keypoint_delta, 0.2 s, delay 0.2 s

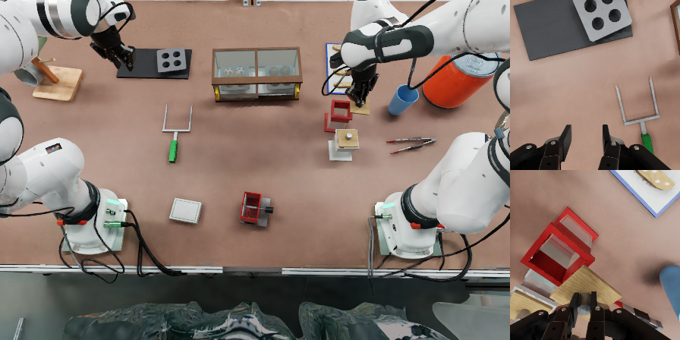R 358 884 585, 20 94 -28, 79 1 62, 18. L -434 793 666, 0 100 0, 97 0 -26, 41. Camera 1034, -1 93 36, 100 1 0

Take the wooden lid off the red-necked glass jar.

R564528503516501515487500493 L500500500495500501504500499
